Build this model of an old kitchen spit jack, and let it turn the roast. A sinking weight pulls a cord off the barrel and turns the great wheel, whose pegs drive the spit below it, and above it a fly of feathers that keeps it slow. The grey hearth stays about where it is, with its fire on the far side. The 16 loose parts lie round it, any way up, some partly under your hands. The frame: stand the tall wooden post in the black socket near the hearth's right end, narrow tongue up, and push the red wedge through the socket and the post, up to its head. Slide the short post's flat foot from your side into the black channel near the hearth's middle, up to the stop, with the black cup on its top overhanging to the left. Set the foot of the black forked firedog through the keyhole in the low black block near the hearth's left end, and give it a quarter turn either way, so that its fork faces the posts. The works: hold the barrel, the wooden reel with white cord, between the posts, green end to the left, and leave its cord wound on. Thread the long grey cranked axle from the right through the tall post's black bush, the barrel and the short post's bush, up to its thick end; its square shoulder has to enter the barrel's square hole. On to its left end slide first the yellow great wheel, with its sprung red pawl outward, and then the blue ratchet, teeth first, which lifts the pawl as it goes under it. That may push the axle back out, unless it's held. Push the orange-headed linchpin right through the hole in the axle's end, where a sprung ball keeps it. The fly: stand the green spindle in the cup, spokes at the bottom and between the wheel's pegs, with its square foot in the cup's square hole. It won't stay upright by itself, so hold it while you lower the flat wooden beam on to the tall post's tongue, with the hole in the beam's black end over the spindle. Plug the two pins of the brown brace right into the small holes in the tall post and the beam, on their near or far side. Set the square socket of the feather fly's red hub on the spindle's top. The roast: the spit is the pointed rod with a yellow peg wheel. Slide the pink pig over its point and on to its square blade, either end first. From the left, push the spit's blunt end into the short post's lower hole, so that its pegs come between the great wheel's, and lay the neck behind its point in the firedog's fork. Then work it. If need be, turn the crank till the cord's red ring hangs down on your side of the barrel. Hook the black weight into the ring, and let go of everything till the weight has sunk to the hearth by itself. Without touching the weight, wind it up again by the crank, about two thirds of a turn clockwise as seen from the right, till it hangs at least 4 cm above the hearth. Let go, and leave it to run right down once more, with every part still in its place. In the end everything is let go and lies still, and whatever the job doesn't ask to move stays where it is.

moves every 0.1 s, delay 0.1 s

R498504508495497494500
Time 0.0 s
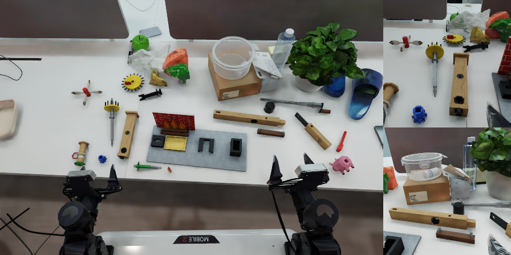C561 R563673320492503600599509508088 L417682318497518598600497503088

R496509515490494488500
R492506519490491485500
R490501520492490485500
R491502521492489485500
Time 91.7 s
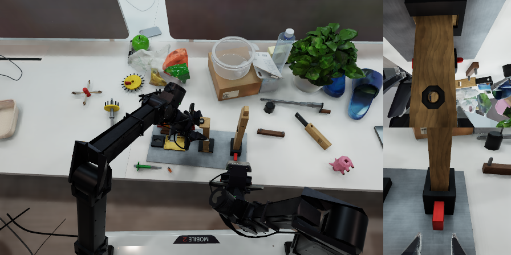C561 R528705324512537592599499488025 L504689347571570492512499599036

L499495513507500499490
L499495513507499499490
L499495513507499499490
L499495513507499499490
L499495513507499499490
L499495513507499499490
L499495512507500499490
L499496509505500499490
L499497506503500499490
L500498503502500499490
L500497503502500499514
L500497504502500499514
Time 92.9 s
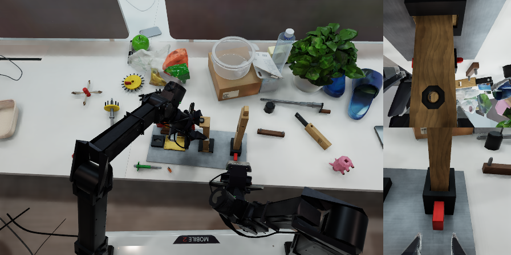C561 R528705324512537592599499488025 L504689347571570491512500599036

L499498503502500500512
L498501498
L498502497
L498502497497499501500
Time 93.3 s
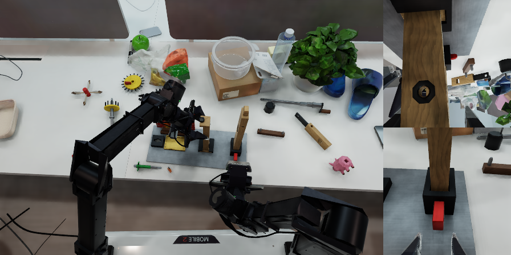C561 R528705324512537592599499488025 L504687349572569494513495599050

L498502497497499501500
L498502497
L498502497
L499501497
L499502497
L499502497
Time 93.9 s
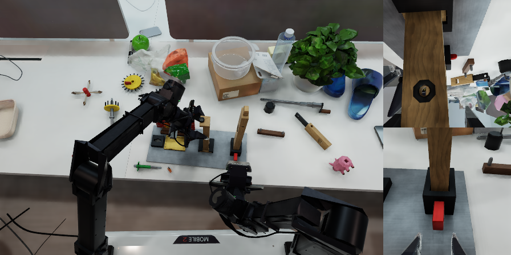C561 R528705324512537592599499488025 L504687349572569494512496599050

L500502498
L500502498
L500502498
L500502498
L500502498
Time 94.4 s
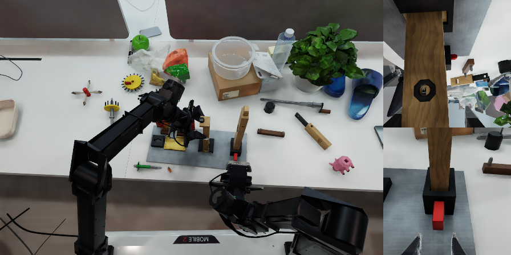C561 R528705324512537592599499488025 L504687349572569493512497599050

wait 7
L491490501
L482481502
L475474503
L474472502501501500500
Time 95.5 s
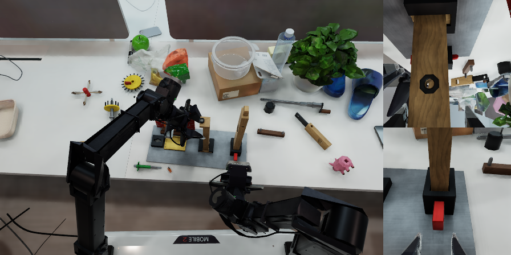C561 R528705324512537592599499488025 L500684349571570494511498599050

L479475504507506499500
L483476509514511498500
L485481513518513498500
L486486514519514498500
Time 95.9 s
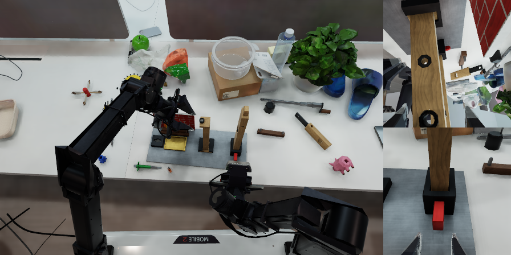C561 R528705324512537592599499488025 L491675352571570497518486597050

L486493513518514498500
L486496514518514499500
L486498514518514499500
L487498514519514499500
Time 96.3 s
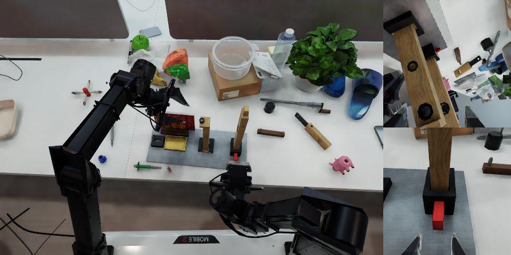C561 R528705324512537592599499488025 L486671358572570502532465588050

L486500515519514500500
L486501516519514500500
L486502516519514500500
L486503516519514500500
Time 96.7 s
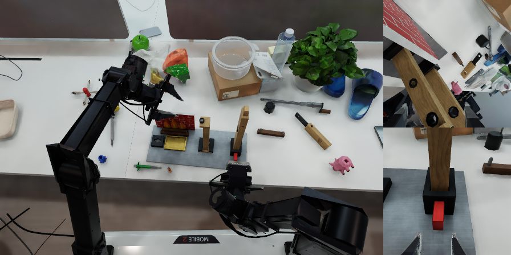C561 R528705324512537592599499488025 L480671363572569507545446571050

L487503516520515501500
L487503517520514501500
L487503516520514501500
L486504517520514501500
